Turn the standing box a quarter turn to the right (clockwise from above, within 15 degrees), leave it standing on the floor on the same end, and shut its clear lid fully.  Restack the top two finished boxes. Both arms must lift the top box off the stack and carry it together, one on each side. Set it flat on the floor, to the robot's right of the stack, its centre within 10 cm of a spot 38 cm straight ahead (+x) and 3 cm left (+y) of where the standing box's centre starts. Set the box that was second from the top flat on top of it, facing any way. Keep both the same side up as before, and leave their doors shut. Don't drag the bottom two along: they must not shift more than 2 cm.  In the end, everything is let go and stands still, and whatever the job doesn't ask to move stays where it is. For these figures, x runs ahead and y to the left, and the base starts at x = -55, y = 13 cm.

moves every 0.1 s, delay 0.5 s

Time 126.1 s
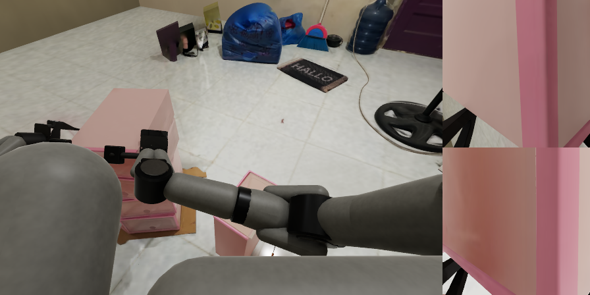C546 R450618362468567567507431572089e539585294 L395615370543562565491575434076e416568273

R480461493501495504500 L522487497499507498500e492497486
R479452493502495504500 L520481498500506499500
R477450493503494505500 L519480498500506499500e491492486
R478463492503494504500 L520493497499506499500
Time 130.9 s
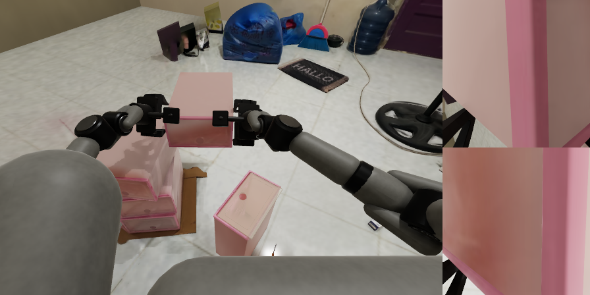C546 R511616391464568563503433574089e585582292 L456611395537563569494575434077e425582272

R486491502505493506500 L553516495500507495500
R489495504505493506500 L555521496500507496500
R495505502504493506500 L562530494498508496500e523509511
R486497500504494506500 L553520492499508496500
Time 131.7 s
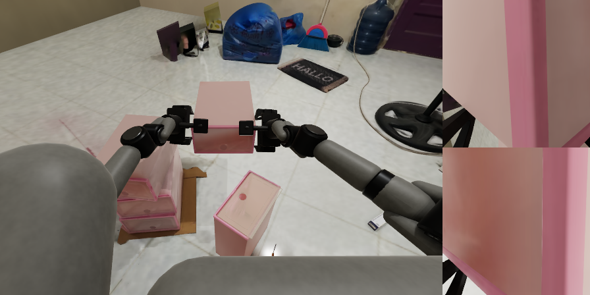C546 R531630396464568563502433574089e591582288 L476626400537562569495575434077e437589279

R480497503504494507500 L549517493500507496500
R480500505506493507500 L549521495501506496500
R485510504504494506500 L556529492500507496500
R483511503504495506500 L554529490500508496500
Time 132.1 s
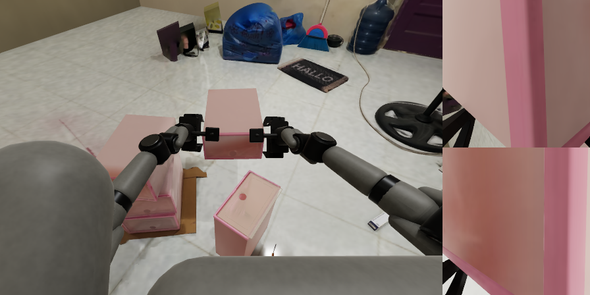C546 R539638397463569563501433574089e591583287 L484635401537563569495575434077e442591282

R478508504505495506500 L549524492500508496500
R473507505505495507500 L544523492500507496500
R471508504505495507500 L542523492501507496500
R468508504505495507500 L540523492501507496500
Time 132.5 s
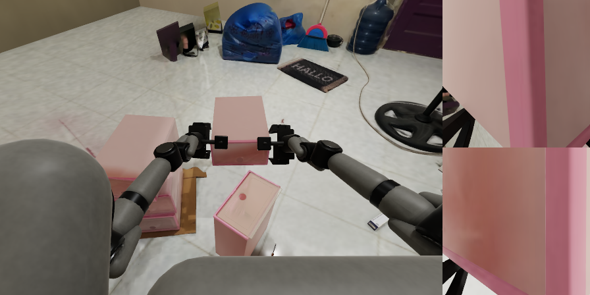C546 R545648397462569562500433574089e590584287 L490645402536563569496575434077e449593285

R466507505505495507500 L539522492501506496500
R465507507505495506500 L539521493501506495500
R465506508505495506500 L539520494501506495500
R467507508505496506500 L543519493500507495500
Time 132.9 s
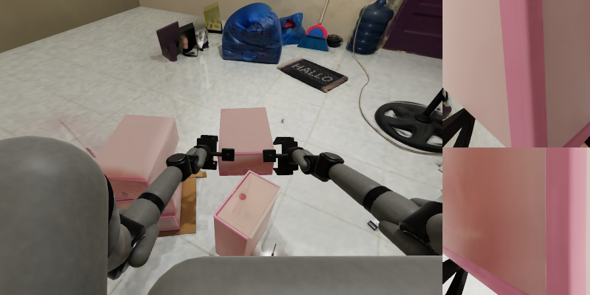C546 R550659396462569562500433575089e586586288 L495657401537564567496574433077e456593288

R469511509506496507500 L542523495502507495500
R467518506505495507500 L540530491501507495500
R467520504504495506500 L541534489500506495500
R466519505505496506500 L540532491500506495500
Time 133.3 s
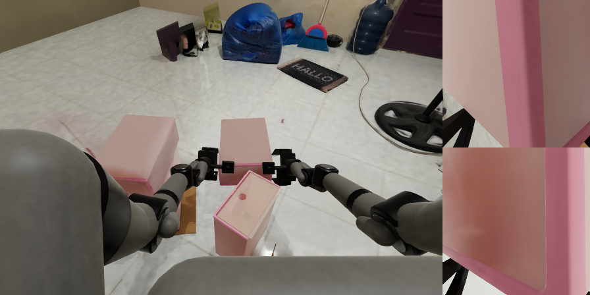C546 R551672393461569561499433575089e576587294 L495671399537563568495574433077e467590296

R466519506505496506500 L541531492501507495500
R467520505504496507500 L541531491501507495500
R467517505504495507500 L541530491500507495500
R466509506504495506500 L540522492500507495500
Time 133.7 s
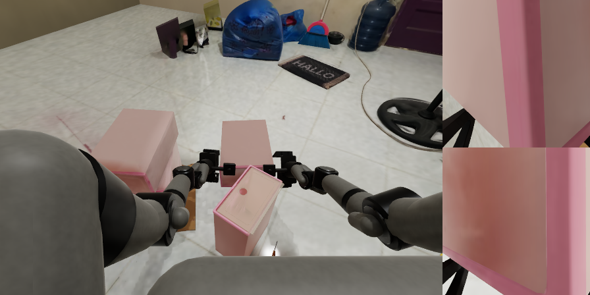C546 R553676386462569562500433574089e573588289 L497674391538563568495574433077e472591291

R467504507504495506500 L538517494500507495500
R471500509505496505500 L538513494500507495500
R472498510505496505500 L538510495500507495500
R472493510505496505500 L538505495500507495500
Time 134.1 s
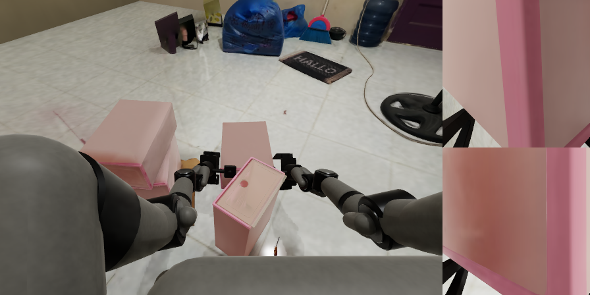C546 R547676387461568562500433574089e567587291 L492674391536563569496575434077e470591291

R472493509504496505500 L537505494500507495500
R472493508504496505500 L535505494500506496500
R472494508504496504500 L533507494499506496500
R473494508504496504500 L533506494499506496500
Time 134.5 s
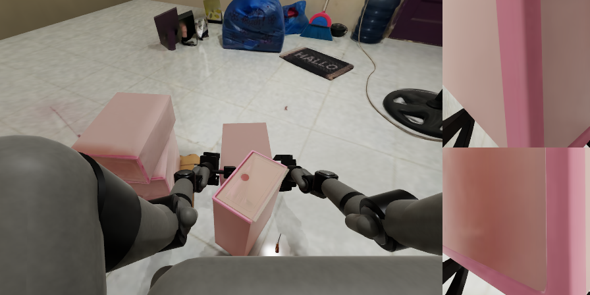C545 R558672390461568562500433574089e578582295 L502670395536563569497575434077e481586295

R474495508504496504500 L533506494499506496500
R475494507504496505500 L533506494499506497500
R473493505503496505500 L531506492499506497500
R473492504503496505500 L531505491499506497500
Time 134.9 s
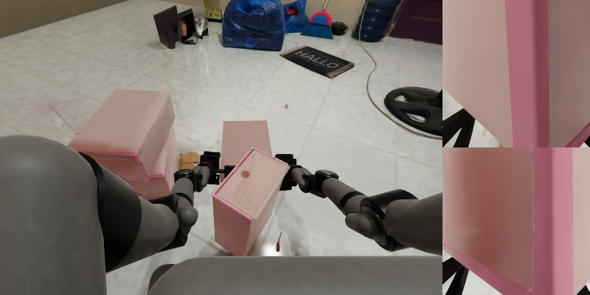C546 R552676389461568562501433574089e572587293 L497674394537562569496575434077e475591294

R474492504503496504500 L531504491498506497500
R474491504503496504500 L531504491498506497500
R473490504503496505500 L530504491498506497500
R473491504503496504500 L530504490498506497500
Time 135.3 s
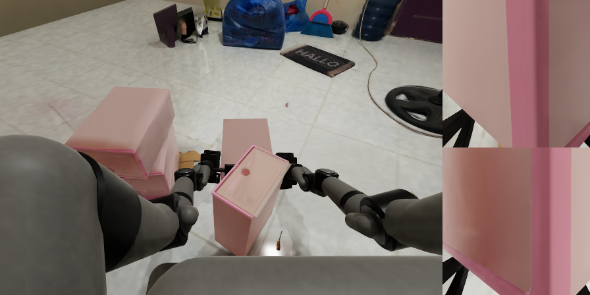C546 R550677384462567563502432573089e569589287 L495675389538561569497576435077e473593288

R473491504503496504500 L531504490498506497500
R474491504503496504500 L531504490498506497500
R474490504503495504500 L531504490498506497500
R474491504503495504500 L531504490498506497500
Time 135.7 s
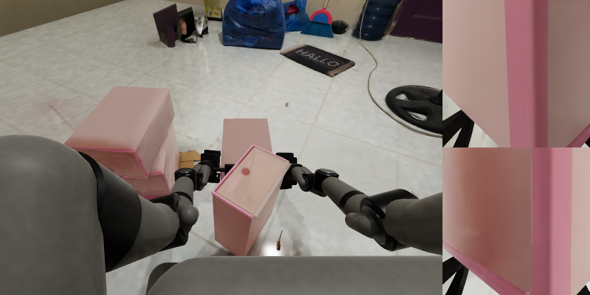C546 R550677384462567563502432573089e569589287 L495675390538561570497576435077e473593288

R484492504503497503500 L522505492498505498500
R494494504502500503500 L514505494498503498500
R504496503502501501500 L506505496498502499500
R514497505502502500500 L499506497498501499500
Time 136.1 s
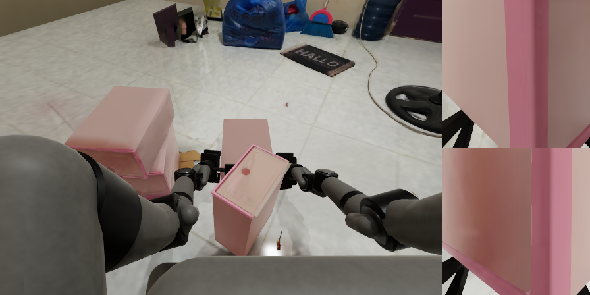C546 R550677384462567563502432573089e569589287 L495675390538561570497576435077e473593288

R517482510503502499500 L498496500
R513481507502502499500 L498488500499500500500
R520471508502503498500 L496476500
R520457508501503499500 L506464499
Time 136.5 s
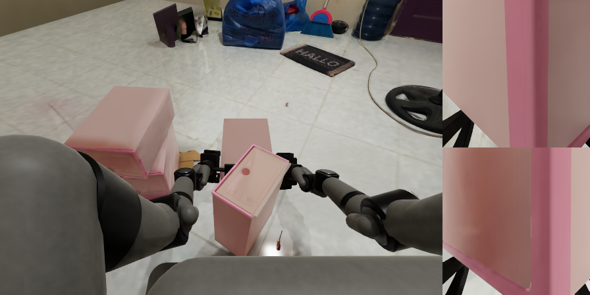C546 R550674391460567563502432573089e571586295 L495672397537561570497576435077e474591295

R516446507e546480483 L506451502
R515441509e540478486 L507444505
R512443507 L508443506
R509447506 L505445506
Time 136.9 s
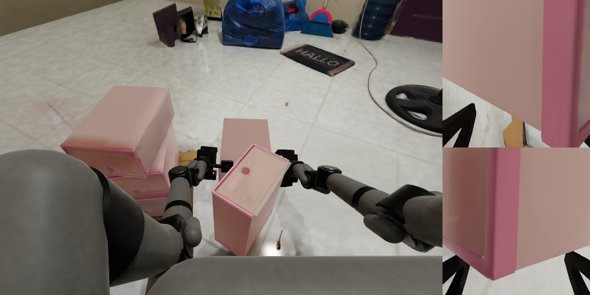C546 R550668392460566564502431573089e578582294 L491667397536563568496575433077e476597287

R506447506 L503446505
R502444507 L500445506
R500443508 L498443507
R494446505 L492445505
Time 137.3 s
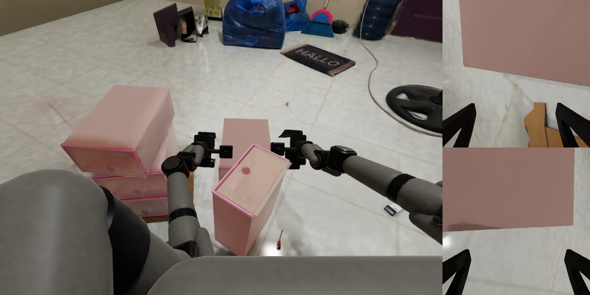C546 R553646396460565565503430572089e594574289 L490647398536564568496574433077e483602279

R488448501 L486442505e493495510
R478452496499500500500 L475448501e487496510
R473456495498500501500 L466455498502500501500
R467461492498500502500 L459462494
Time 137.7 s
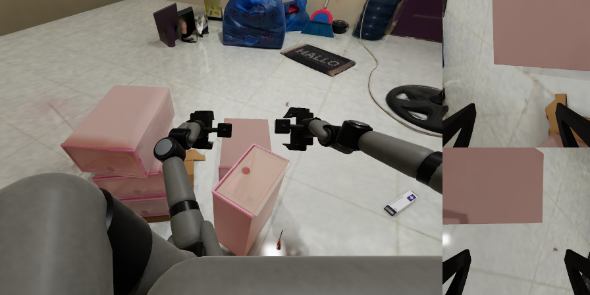C546 R553627397461565565503431572089e601564288 L489629399537564567496573432077e486602279

R461465489498500502500 L460465492502502501500
R462473489498500502500 L464471493503502501500e470497505
R465479490498499502500 L470476494502502501500e468499501
R470482491 L471482493
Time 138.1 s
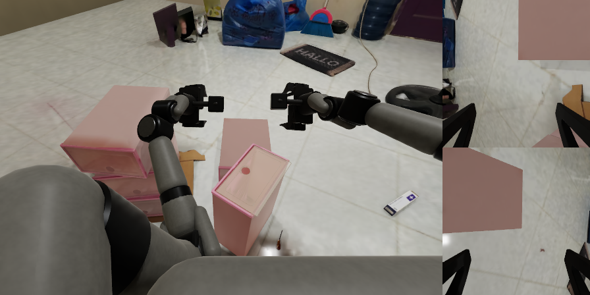C546 R545603397461566564503431573089e604554289 L482604400539562568498574433077e483600283

R482489495 L479489497
R479490493499500501500 L482491497501501500500e476499496
R475490491497501501500 L477490493e467499493
R466488488497499502500 L467490492501500501500
